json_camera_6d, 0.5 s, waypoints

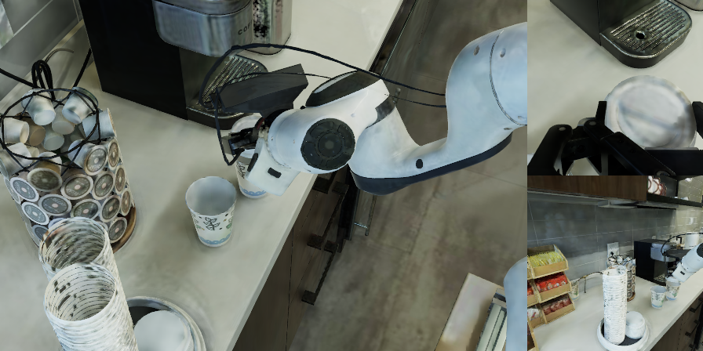R -18 -78 1155, -30 -12 95, 92 -30 25, 79. Camera 996, 0 -64 -77
{"arm": {"position": [-0.018, -0.078, 1.155], "rotation": [-0.256, -0.946, -0.198, 0.919, -0.302, 0.253], "gripper": 0.079}}

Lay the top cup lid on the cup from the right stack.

{"arm": {"position": [-0.014, -0.082, 1.156], "rotation": [-0.243, -0.948, -0.204, 0.927, -0.289, 0.238], "gripper": 0.039}}
